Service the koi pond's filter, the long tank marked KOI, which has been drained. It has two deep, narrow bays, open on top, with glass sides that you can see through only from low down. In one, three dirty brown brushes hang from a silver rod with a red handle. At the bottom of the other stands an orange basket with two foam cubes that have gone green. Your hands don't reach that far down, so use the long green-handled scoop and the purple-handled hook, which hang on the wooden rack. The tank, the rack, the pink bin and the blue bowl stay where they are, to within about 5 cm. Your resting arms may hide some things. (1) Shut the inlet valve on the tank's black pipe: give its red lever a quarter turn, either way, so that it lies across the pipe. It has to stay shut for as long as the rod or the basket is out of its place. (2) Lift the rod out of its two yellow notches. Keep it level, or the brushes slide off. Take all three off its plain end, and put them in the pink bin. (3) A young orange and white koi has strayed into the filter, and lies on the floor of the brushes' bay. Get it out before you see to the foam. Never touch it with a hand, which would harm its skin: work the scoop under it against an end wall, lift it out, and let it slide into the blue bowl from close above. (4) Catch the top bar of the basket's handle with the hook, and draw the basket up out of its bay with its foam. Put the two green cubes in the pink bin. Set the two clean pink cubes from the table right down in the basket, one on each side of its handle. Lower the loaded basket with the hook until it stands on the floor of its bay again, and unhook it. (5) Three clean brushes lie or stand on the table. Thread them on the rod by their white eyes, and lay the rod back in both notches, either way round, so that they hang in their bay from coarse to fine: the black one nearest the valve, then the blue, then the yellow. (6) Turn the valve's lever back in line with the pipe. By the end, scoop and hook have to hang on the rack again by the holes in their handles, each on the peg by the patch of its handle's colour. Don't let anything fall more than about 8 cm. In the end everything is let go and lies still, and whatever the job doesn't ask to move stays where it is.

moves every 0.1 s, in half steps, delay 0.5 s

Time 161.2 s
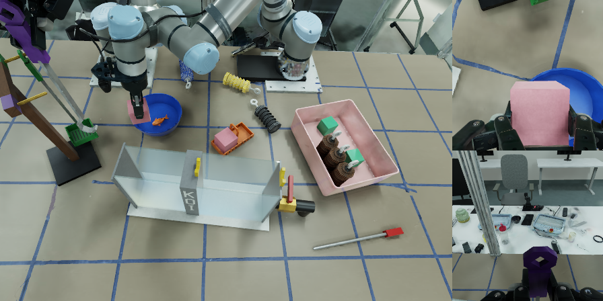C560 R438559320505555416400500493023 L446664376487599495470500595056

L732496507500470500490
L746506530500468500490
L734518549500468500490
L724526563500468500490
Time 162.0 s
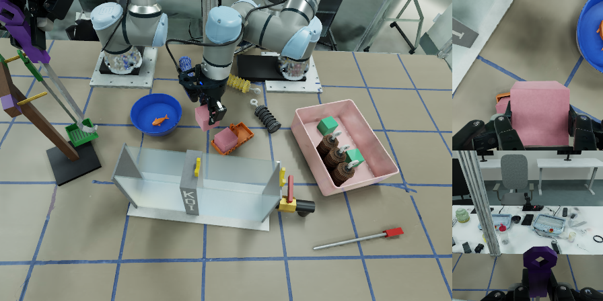C560 R438559320505555416400500493023 L503660371488599492448501585056

L528510513
L513506506
L508506504
L505504502
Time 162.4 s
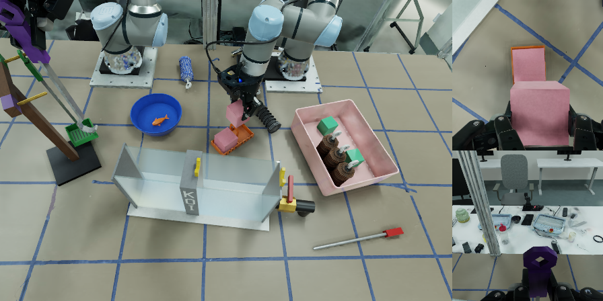C560 R438559320505555416400500493023 L525662378489599491438501578056

L503504501
L503504501
L503504501
L503504501
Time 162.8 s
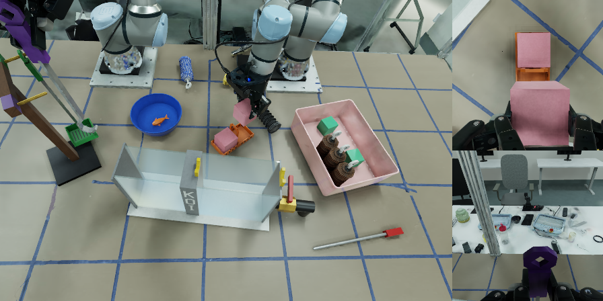C560 R438559320505555416400500493023 L528663380489599491436500577056

L503504501
L503504501
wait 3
L499522498
L498570494
L499616496
L498626501
L499602503
L499568504
L499536504
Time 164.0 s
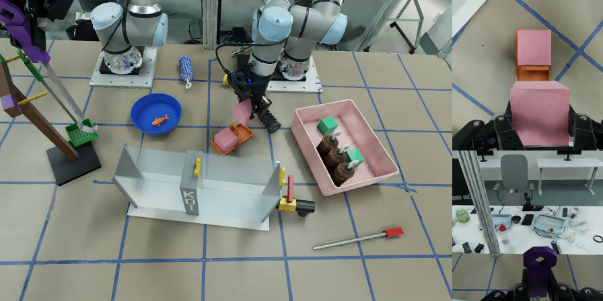C560 R438559320505555416400500493023 L529665380490599491436500577056

L499518503
L500508500
L500502500
hold
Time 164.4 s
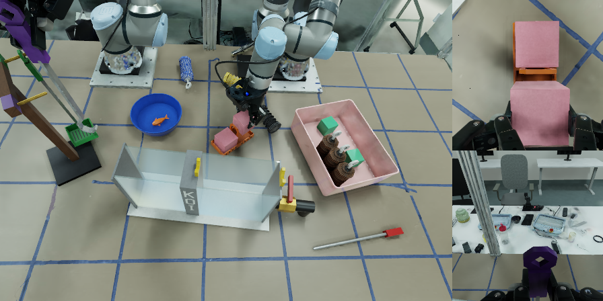C560 R438559320505555416400500493023 L529679380490599491436500577056

hold
hold
L494506496
L492514494
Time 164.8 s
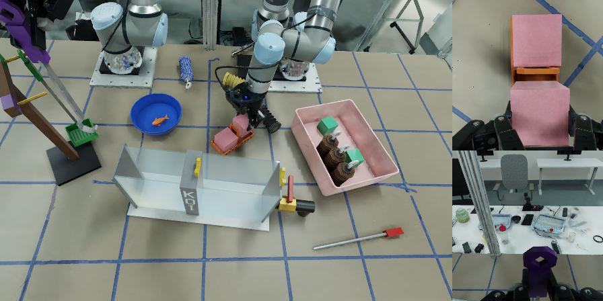C560 R438559320505555416400500493023 L529681380490599491436500577056

L491524493
L491530493
L492532494
L495534498
L496534499
L498534501
L498526501498500501517
